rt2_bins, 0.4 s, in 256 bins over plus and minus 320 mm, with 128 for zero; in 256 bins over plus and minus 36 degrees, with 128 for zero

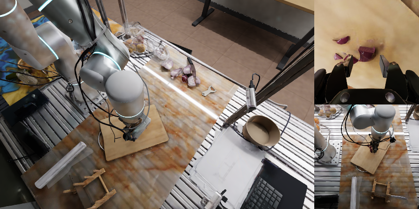R 413 25 56, -8 0 -100, 8 -100 0, 50. Camera 658 -83 790, -31 34 -89, 75 67 0

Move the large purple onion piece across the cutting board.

0 128 128 125 128 128 128 122
